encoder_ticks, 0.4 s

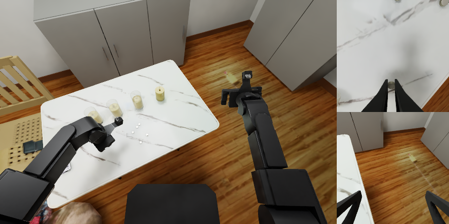R joints -6 8 0 -86 -1 1 34, 613 -264 177, 85 -7 -53, 0 -99 12, 99. L joints 4 -30 -19 81 23 -32 -73, 421 284 54, 1 -3 -100, -71 -71 1, 10. Torso joints 0. Base. Camera 217 23 686, 50 0 -87, 0 -100 0
1975,2139,2047,1073,2036,2056,2438,99,2094,1706,1826,2973,2312,1688,1212,10,0,0,0,2048

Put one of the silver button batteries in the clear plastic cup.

1975,2139,2047,1073,2036,2056,2438,99,2129,1630,1811,2957,2349,1599,1277,4,0,0,0,2048
